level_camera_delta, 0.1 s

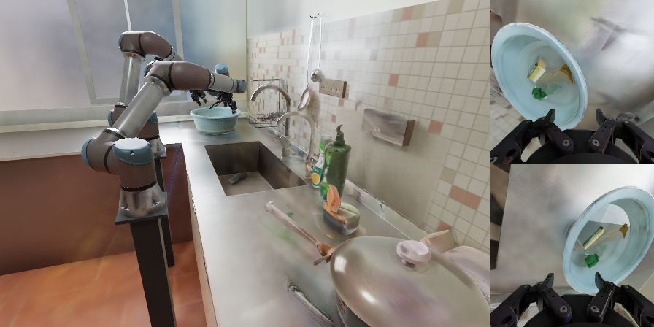R -101 330 1712, 11 86 50, -61 -34 72, 87. L -312 334 1958, 51 86 2, -61 34 72, 88. Camera 701, 0 38 92, 100 0 0

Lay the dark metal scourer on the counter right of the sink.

R500498500500500500501 L500496501500500500500
